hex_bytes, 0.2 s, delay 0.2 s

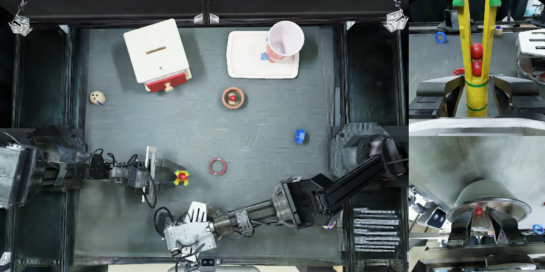R 10 833 -210, 39 91 -11, 20 3 98, 28. L -72 774 -54, 98 16 -9, -9 0 -100, 29. Camera 849, -1 100 8, 100 1 0

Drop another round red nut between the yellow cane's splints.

7F87EF8047FD8057E0FFF804804805800800800FFF
